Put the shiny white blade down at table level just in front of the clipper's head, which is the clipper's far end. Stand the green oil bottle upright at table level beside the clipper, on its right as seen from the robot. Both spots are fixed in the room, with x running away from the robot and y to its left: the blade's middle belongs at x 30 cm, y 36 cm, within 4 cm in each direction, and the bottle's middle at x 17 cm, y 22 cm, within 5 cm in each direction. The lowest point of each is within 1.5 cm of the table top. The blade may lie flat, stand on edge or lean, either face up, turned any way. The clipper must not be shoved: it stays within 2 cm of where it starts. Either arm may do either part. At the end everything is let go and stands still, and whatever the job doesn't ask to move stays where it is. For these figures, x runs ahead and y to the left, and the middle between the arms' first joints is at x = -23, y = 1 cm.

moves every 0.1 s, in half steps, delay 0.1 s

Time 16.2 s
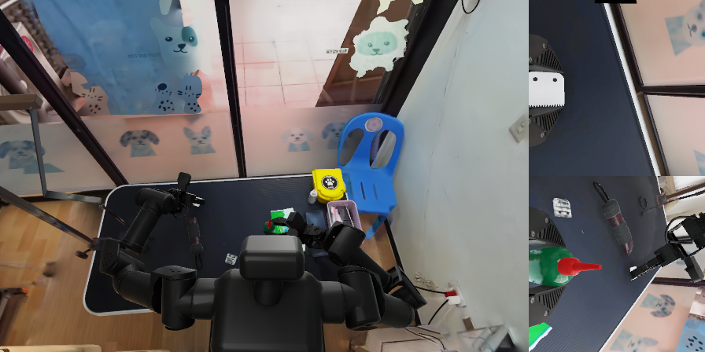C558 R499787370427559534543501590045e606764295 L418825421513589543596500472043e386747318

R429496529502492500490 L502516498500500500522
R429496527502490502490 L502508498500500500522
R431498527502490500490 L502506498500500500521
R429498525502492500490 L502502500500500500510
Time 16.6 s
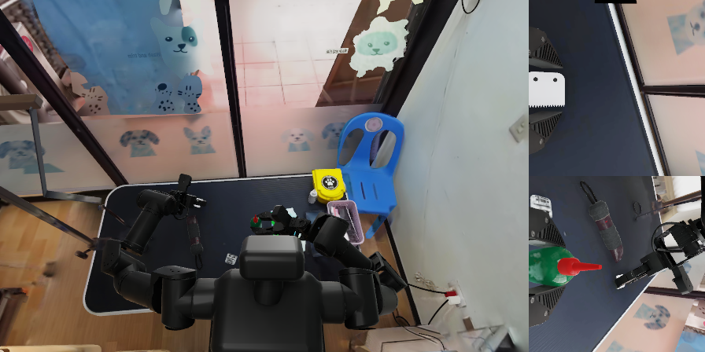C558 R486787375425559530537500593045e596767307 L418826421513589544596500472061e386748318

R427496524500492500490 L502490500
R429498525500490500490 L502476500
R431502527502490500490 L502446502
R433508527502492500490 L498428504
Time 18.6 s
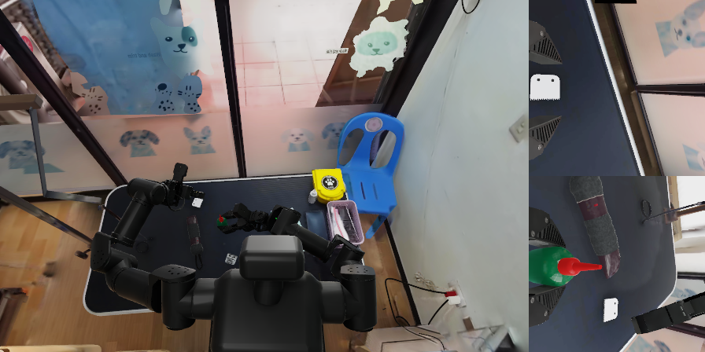C558 R450816387421558518522500597045e571768326 L418805421513589544596500472064e382739319

R500518500
R500518500e502494508
R500516500e502494508
R504518502
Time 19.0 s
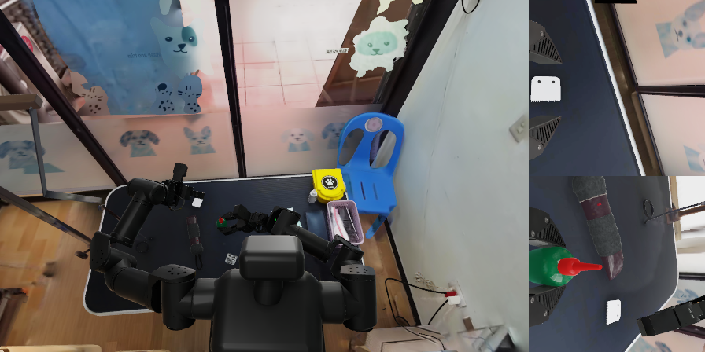C558 R449819386421558518522500598045e571768326 L418806421513589544596500472064e381738319

R504512502
R502506502
hold
hold
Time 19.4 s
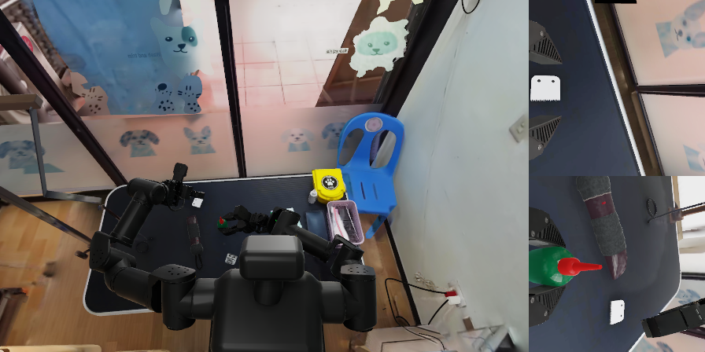C558 R450821387421558518522500598045e571768326 L418805421513589544596500472064e381738319

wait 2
R500500500500500500540
R500500500500500500540
R500500500500500500540
R500500500500500500523
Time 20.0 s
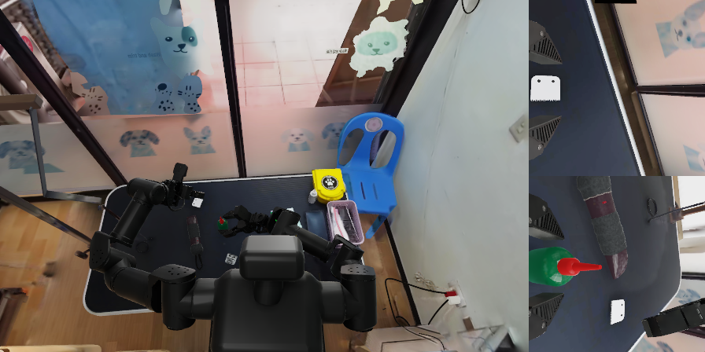C558 R450821387421558518522500598079e572768326 L418805421513589544596500472064e381738319

R510486498500500500509
R518470495
R538444496
R548426494e556478507
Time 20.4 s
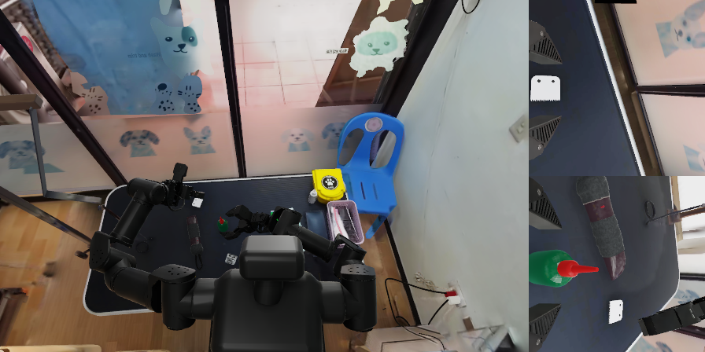C558 R453815385421559517522500598088e576767326 L418805421513589544596500472064e381738319

R554414495e560476507
R554414495
R544432496
R532452500
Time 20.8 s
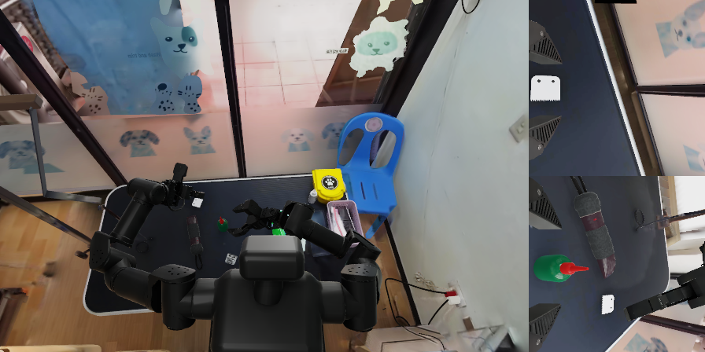C558 R463800383421558518522500598088e585763327 L418805421513589544596500472064e381738319

R516478499
R508492502
R504500500
hold
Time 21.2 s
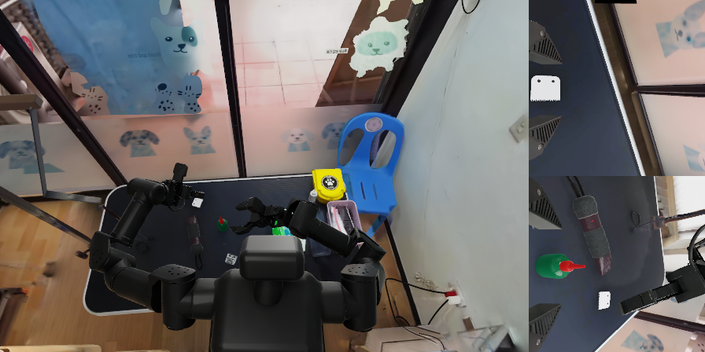C558 R465797383421558518522500598088e587762327 L418805421513589544596500472064e381738319

hold
hold
hold
hold
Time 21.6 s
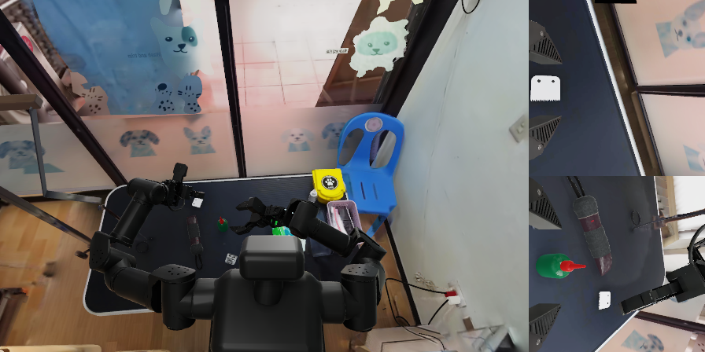C558 R465797383421558518522500598088e587762327 L418805421513589544596500472064e381738319

hold
hold
hold
hold
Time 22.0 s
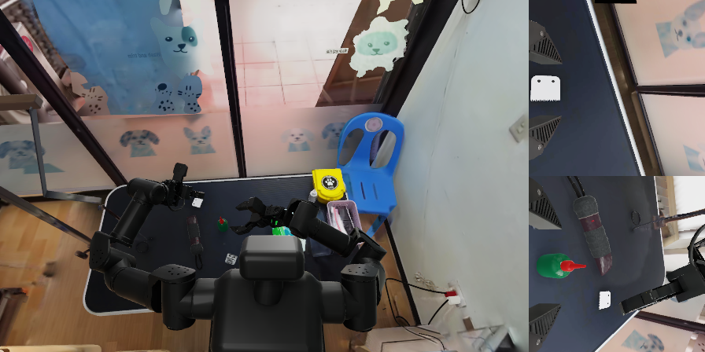C558 R465797383421558518522500598088e588762327 L418805421513589544596500472064e381738319

hold
hold
hold
hold
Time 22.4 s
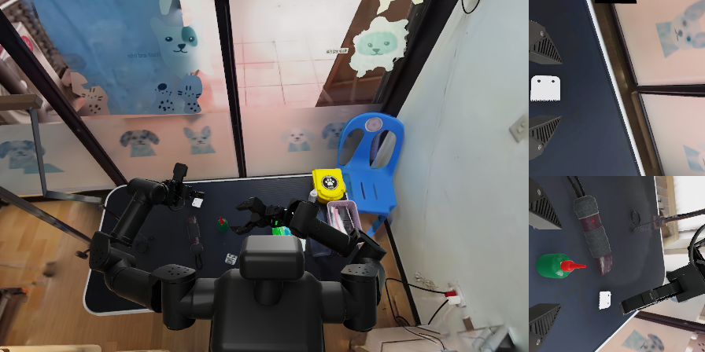C558 R465797383421558518522500598088e588762327 L418805421513589544596500472064e381738319

done
